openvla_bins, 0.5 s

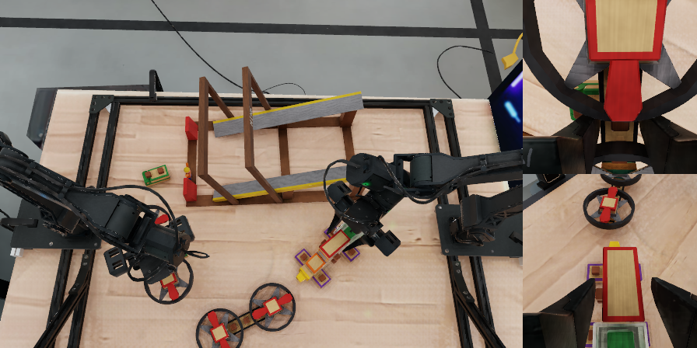R 168 139 916, -55 69 47, -63 -71 30, 45. L -222 177 945, 9 43 90, -90 43 -11, 31. Camera 1029, 1 -40 -92

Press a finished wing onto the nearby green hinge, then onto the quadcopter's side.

111 149 142 125 126 128 145 158 115 103 119 197 131 41
